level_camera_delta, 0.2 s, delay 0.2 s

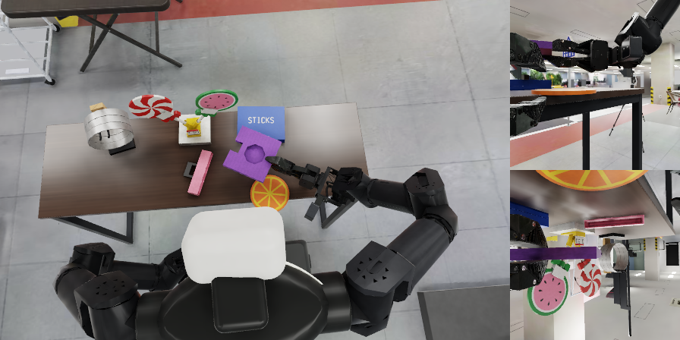R 30 1154 391, -92 0 40, 0 -100 0, 15. L -46 1235 228, 74 0 67, 0 100 0, 35. Camera 1269, -1 95 30, 100 1 0

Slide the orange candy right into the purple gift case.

R500500500500500500485 L507512508500500500499
